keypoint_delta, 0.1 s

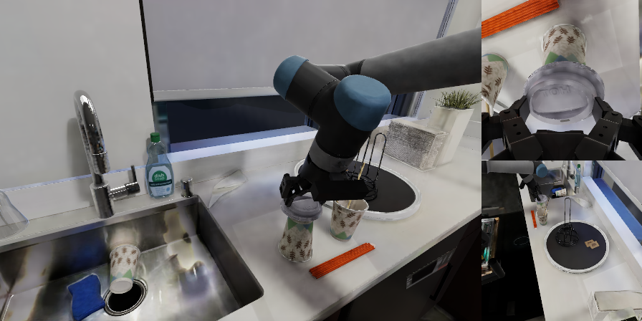R 162 308 464, -6 91 42, -99 0 -12, 70. Camera 457, 1 41 91, 100 -3 0

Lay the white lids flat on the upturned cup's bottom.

R499506499462500494541500504
